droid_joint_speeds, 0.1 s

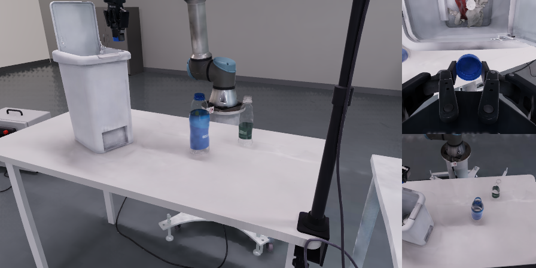R joints 109 -99 -73 -98 89 13, 570 48 378, 0 -1 -100, 10 -100 1, 39. Camera 1030 1127 484, -56 -72 -40, -79 61 0

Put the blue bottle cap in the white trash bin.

[0.01, -0.31, 0.58, -0.27, 0.00, -0.03, 0.67]
